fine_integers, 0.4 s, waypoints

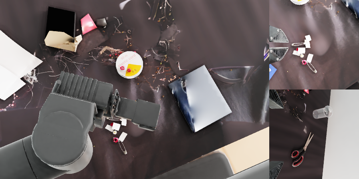R 369 -318 216, 76 25 -59, 30 -95 -2, 108. L 298 90 34, 0 0 -100, -85 52 0, 13. Camera 162 52 850, 20 -6 -98, -30 -95 0
36853,-31832,21558,-26449,-3947,-13278,10800,29820,9028,3434,15321,-27394,4,1301

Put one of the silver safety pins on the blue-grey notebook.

36853,-31833,21559,-26449,-3946,-13278,10800,29648,8705,1205,15347,-27381,16,1398
